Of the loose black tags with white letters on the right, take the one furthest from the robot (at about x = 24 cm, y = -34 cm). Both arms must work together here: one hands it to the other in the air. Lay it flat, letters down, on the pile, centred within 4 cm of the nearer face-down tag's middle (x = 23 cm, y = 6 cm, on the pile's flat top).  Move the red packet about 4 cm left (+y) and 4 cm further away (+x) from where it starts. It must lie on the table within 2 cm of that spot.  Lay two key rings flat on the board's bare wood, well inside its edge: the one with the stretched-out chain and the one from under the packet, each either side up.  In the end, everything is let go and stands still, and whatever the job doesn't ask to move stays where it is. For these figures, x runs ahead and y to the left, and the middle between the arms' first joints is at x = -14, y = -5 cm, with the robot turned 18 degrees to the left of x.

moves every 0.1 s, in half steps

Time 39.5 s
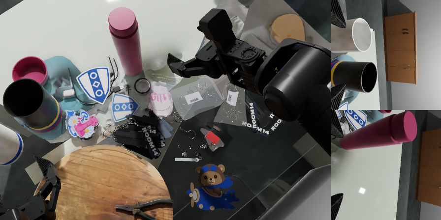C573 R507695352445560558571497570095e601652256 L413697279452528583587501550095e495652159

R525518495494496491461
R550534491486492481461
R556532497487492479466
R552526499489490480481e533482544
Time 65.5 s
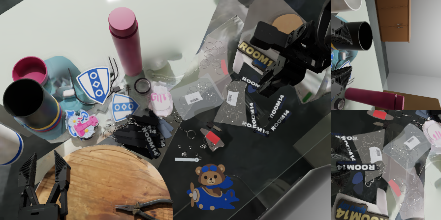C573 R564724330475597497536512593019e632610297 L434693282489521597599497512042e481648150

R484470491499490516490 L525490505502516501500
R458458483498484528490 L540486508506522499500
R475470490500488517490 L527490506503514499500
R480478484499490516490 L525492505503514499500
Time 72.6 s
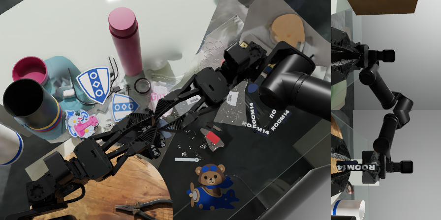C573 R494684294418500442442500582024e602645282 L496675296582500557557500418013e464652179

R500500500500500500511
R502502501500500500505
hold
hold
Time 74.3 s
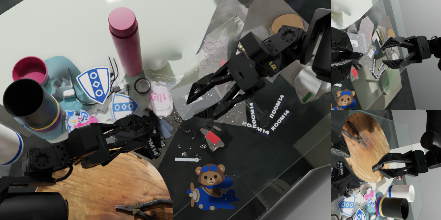C573 R515695305423549460461512591033e629622290 L492696296578550538536514408013e453647188

R547532506512508465500 L490544500492514536490
R547532506512508465500 L490540500494516534490
R545534504510508464500 L489544502492516536490
R543532505509508465500 L491544503492514536490
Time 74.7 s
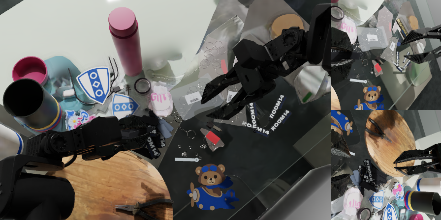C573 R523701308434569469469513594033e632613294 L489704296568568528524516404013e451645193

R540530505511510466500 L493542503492514536490
R539528507511510466500 L493542503492514536490
R537526506511508466500 L495542504494516534490
R535526509513508467500 L493544503492516533490
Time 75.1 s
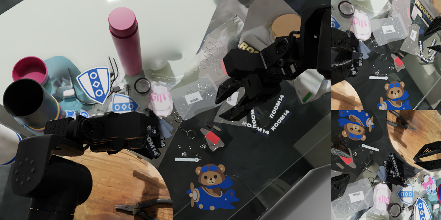C573 R534709310455587481482512598033e631612296 L487715296547587516508514401013e451643201

R530526509511508469500 L492546502491514535490
R529526508510510468500 L491544503492514536490
R527526511511510469500 L492544502491514535490
R520522509511508473500 L492542502492514533490
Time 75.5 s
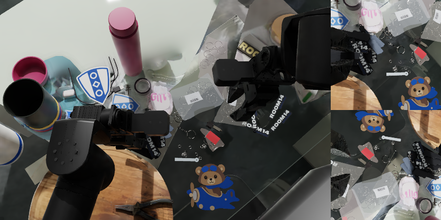C573 R542716312477597491492507599033e624619298 L485724296525597507496509400013e454643208

R515520506509506477500 L494534501494512527490
R512516503506506480500 L496528499495508521490
R503508502504502491500 L496516499497504512490
R504508505503502492500 L498514499496504509490e499490519
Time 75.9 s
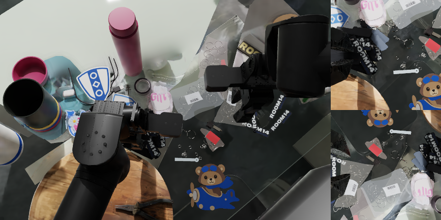C573 R545718313488599495496504600033e619624299 L484729296513599504490505401013e457642213

R513510506504504491500 L493514503497504512490e500488522
R511510502504504491500 L493514503498506513490
R512510501502502489500 L494512501499506512490
R511510502502502489500 L496514499498504511490
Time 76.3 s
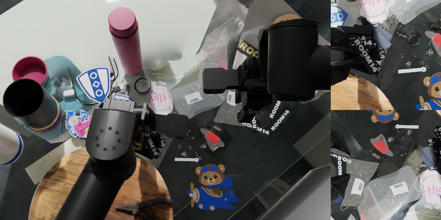C573 R548721314496600498499502600033e615627299 L483732297505600501486502401013e458641217

R509510504504502491500 L497514501498504511490
R506508502503502492500 L497510501497504508490
R503504499e488490518 L497506501
R502498511
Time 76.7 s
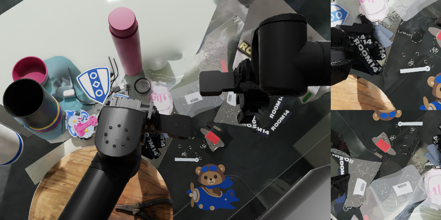C573 R548722314500600499500501600033e612627301 L483734297501600500485500401013e459641219

R503498507
hold
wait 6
L496504499501502503490
L491508499501506503490
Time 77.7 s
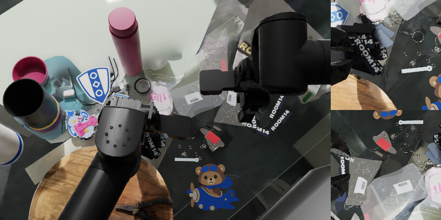C573 R549722314500600500500500600033e612626301 L482734297499600500483500401013e459640219

L491508499
L491510499
L497512498
L499510497
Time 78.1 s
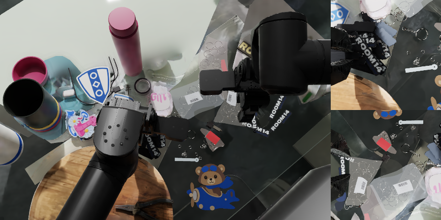C573 R549722314500600500500500600033e612626301 L480736297499600501482500402013e459640219

L504508498
L502508497
L502508497e494494505
L502508497e494492505
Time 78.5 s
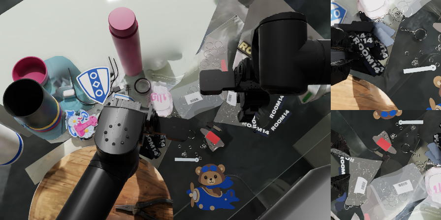C573 R549722314500600500500500600033e612626301 L481737297500600501482500402013e459640220

L500500500
L500500500
hold
hold
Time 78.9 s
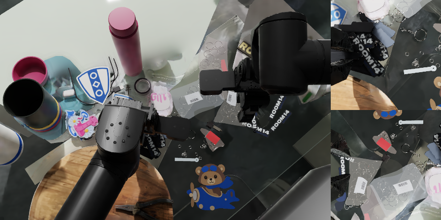C573 R549722314500600500500500600033e612626301 L481737297499600501482500402013e459639221

hold
L499498497
L499498497500500500514
L500500500501500498512
L500500500501500498509
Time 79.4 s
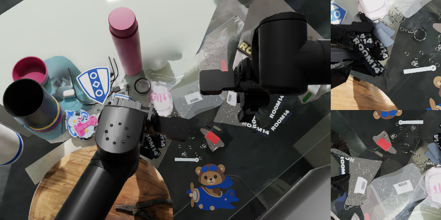C573 R549722314500600500500500600033e612626301 L481737297499600501482501402022e459639220

hold
hold
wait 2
L501492498
L500484500
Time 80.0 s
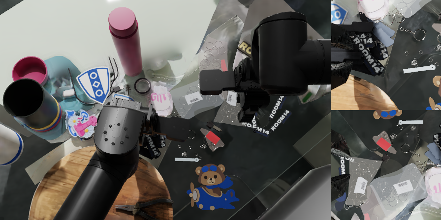C573 R549722314500600500500500600033e612626301 L482736297500600501481501402023e458639220

L499472502
L499462502
L497472505
L497488505
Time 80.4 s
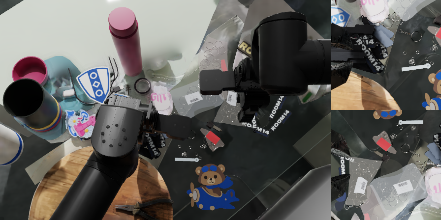C573 R549722314500600500500500600033e611627302 L482731297500600501481501402023e456639218

L496498502
L498498503
L498498503
L496498502
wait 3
R475506490500494500500 L477484487499498497500
R449510479500486500500 L456470472499494494500
R436510476500484500500 L447466468499492494500
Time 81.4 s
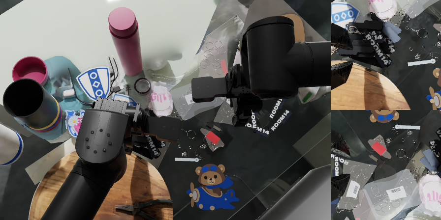C573 R544723311501600499494501600033e607628303 L476727293502600500484500401023e451638214

R435512482502484501500 L450470471501494496500
R434514484502482501500 L448474467500494493500
R434516479501484503500 L447478464500494493500
R437522479501484503500 L444482464499494494500
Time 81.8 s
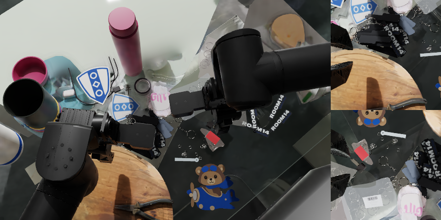C573 R533726308501600500484500599033e597629306 L466722288505600501488501401023e443635207

R441532479500482500500 L444484464500494493500
R446532480500484500500 L443486466499494494500
R450538485502484501500 L443488466499494494500
R455548484500484500500e444498508 L444488464500494493500
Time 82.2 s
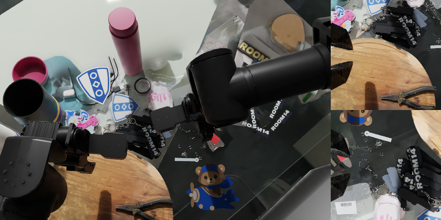C573 R522734303500600500472500596033e585631307 L453718281510599500492501400023e436632198

R464550482500484500500e448498506 L440488467500494493500
R476524500502490501500 L443488466499494494500
R490506500 L439488465499492494500
R496500502 L440488467499492494500
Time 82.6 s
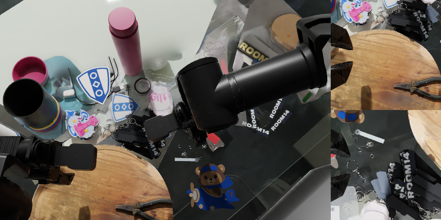C573 R519739302500600500466500594033e580631308 L442716274515599500497501400023e431628191

L439488465499492494500
L439486465500494493500
L437486469501494496500
L437486469501492496500
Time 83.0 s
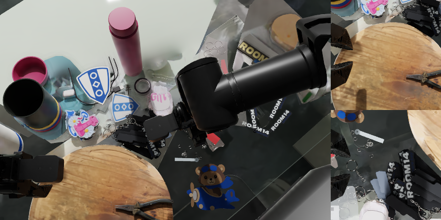C573 R518739302500600500466500594033e580631308 L430713267519598501501501400023e427623185

Re493492507 L441486469500492493500
Re492490509 L441488469499492494500
R498498506 L464492482
L471494485
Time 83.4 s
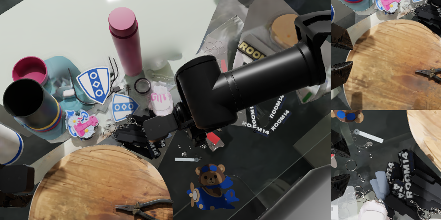C573 R518739302500600500466500594033e579630309 L421711262522597501505500400023e425620182

L474494485501498496500
L470492484
L475494488501496498500
L481496492
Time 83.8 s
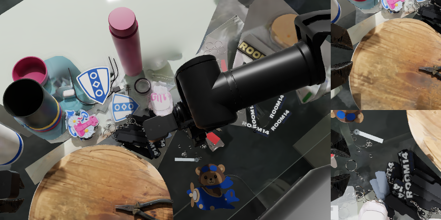C573 R518739302500600500466500594033e579629309 L416710259524597502506500400023e424619181

Re493490510 L484496491499498497500
Re493488510 L487496494
R500498507 L486496495
L487496494501498498500
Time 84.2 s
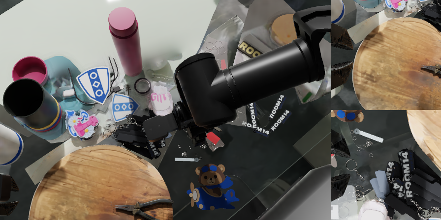C573 R518739303500600501466499594033e578628310 L413709258525597502507500400023e424618182

L489496495
L493498495
hold
hold
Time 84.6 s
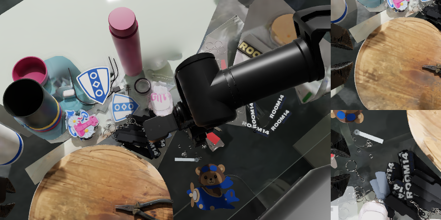C573 R518739302500600500466500594033e578628310 L412709257525597502508500400023e424618181

hold
hold
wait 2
R502506501
R502512501
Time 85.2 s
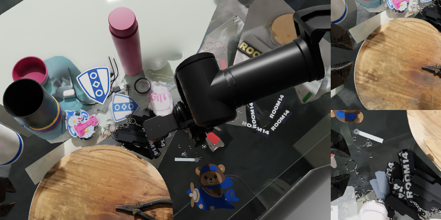C573 R518740303500600500466500594033e578628310 L412709257525597502508500400023e424618181

R503514499
R502514497
R502514494
R502516494
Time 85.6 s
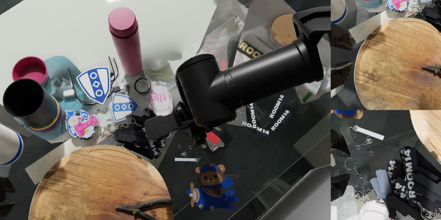C573 R518742303500600501466499594033e577629310 L412709257526597502508500400023e424618181

R500514493
R500510493
R500506493e491496503
R501506496e492494504
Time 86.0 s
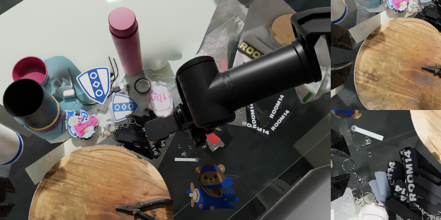C573 R519744303500600500466500594033e577629310 L412709257526597502508500400023e424618181

R498504499
R500500500
hold
R500498500
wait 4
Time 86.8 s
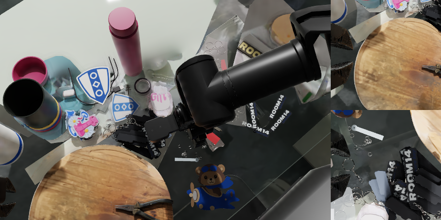C573 R518744303500600500466500594034e576628310 L412709257526597502508500400023e424618181

R499500497500500500478
R500500500500500500478
R500500500500500500484
R499502502500500500489
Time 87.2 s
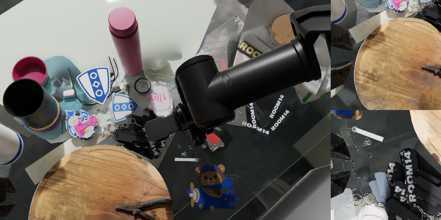C573 R519743302500600500466500594024e576628310 L412709257526597502508500400023e424618181

R499502502500500500489
R499502502502500501489
R499494502
R500488500
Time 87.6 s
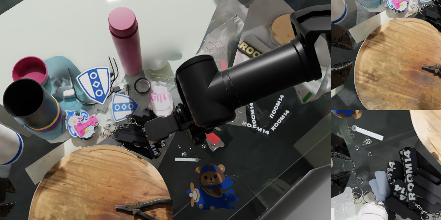C573 R518743303500600501466499594024e577628311 L412709257526597502508500400023e424618181

R501468498
R500450500
R495462504
R495486504
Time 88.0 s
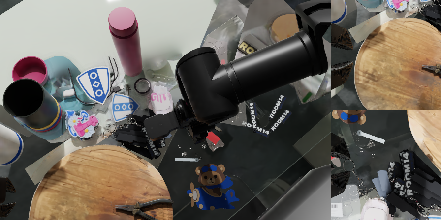C573 R518736303500600501466499594024e578626312 L412709257526597502508500400023e424618181

hold
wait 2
R480486479497490501490
R462472460496478502490
R448464455498474503490
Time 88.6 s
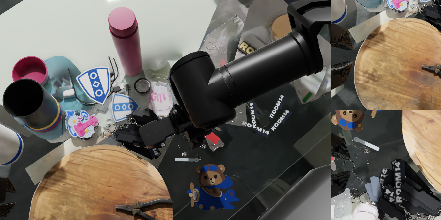C573 R515733298499600499458501591024e574624313 L412709257526597502508500400023e424618181

R448474455498474503490
R445484450498472503490
R447488449498472503490
R446492448498472506490
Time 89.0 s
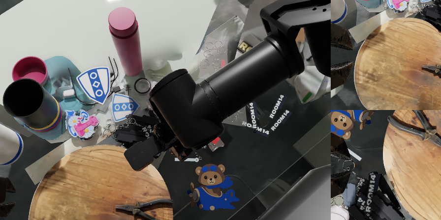C573 R505730288498600497442501581024e564622313 L412709257526597502508500400023e424618181

R443496449498472506490
R448500448498474503490e434482491
R446502451499474502490e434484487
R444504454499472502490
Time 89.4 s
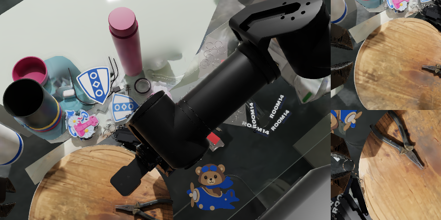C573 R494730278497600494428502569024e553620310 L412709257526597502508500400023e424618181

R447506449498474503490
R451516452498474503490
R452524453498474503490
R458526459499476504490
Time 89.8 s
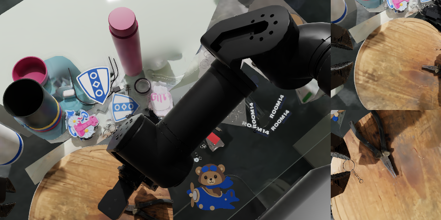C573 R484734268495599491416501555024e543620305 L412709257526597502508500400023e424618181

R474516475499484502490
R491512489500494500490
R497514501e508520488
R501514498e512524489
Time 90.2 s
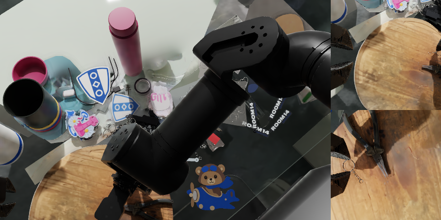C573 R482736267495599491414500550024e541621302 L412709257526597502508500400023e424618181

R507514493
R502506497498500499514
R499502497500500500512
R499500497500500500509
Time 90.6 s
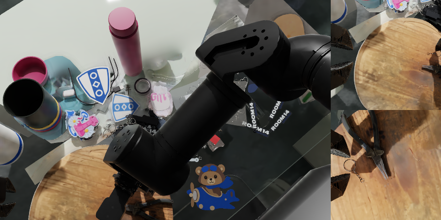C573 R482738267495599491414500551033e542623302 L412709257526597502508500400023e424618181

hold
R501500496
R501500496
hold
R499492497
R498484499
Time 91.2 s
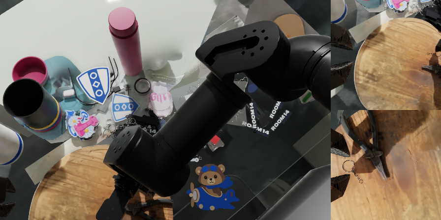C573 R482737265495599491414501551034e542623302 L412709257526597502508500400023e424618181

R507464505
R515446513e524486529
R508462513e521494519
R503488507
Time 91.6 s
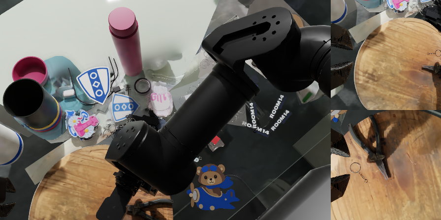C573 R484730266495599491414500550034e544621305 L412709257526597502508500400023e424618181

R502500504
R503502502
R502502504
R502502504
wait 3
R525500517503506499528
R551500532503510499528
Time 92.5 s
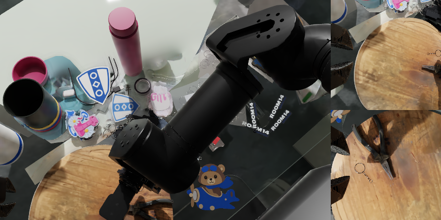C573 R487730269495600492415499553047e547621307 L412709257526597502508500400023e424618181

R561500532501512498521
R561500535503512499508
R561500535502514501500
R561502532501512498500
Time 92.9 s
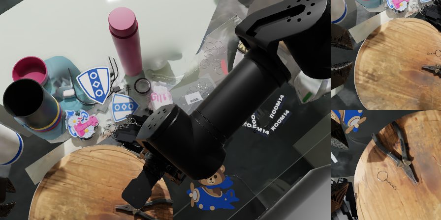C573 R497730276494600495419498559061e558622311 L412709257526597502508500400023e424618181

R561502532501512498500
R561500535503514499500
R561500535503514499500
R561500532501512498500
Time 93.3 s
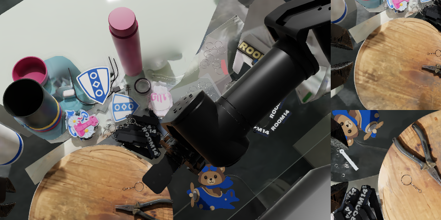C573 R510730284494600498426497567061e571621315 L412709257526597502508500400023e424618181

R562502533501514498500
R558502535503514499500
R560510533503512499500
R560514533503512499500
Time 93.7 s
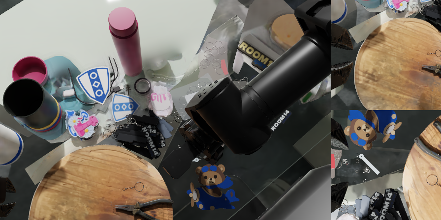C573 R522731291494600501432495573061e582620316 L412709257526597502508500400023e424618181

R555516530501512498500
R533510515500508500500
R524514511502506501500
R520518509500506500500
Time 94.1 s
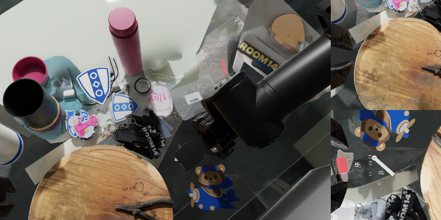C573 R529734295494600502436495577061e589619316 L412709257526597502508500400023e424618181

R522520510500506500500
R517516511
R516514509501504498500
R513512506
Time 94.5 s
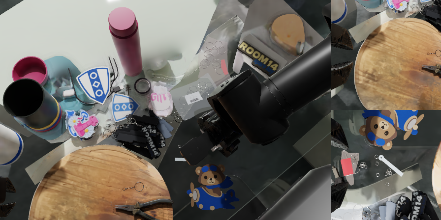C573 R532737297494600503438494579061e591620315 L412709257526597502508500400023e424618181

R511510502500504500500
R508510503
R512510503
R509508504500502500500
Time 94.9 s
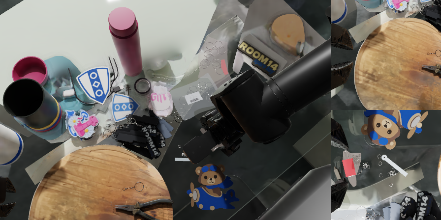C573 R534739298494600503440494580061e592620315 L412709257526597502508500400023e424618181

R506504502
hold
hold
hold
R496504495
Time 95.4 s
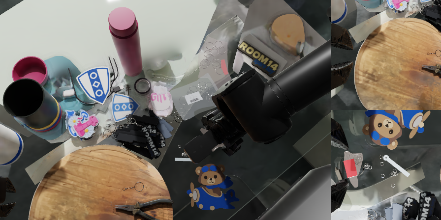C573 R534739299494600503440494580061e593620314 L412709257526597502508500400023e424618181

R493510493500502500500
R492512490
R494510491
R494512491500502500500
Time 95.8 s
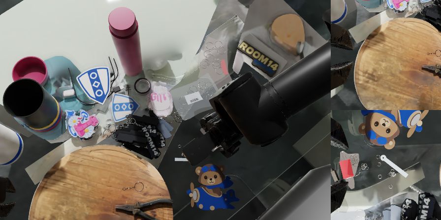C573 R533741298494600504441494581061e591622314 L412709257526597502508500400023e424618181

R493510493
R496512492
R498514496
R498510496
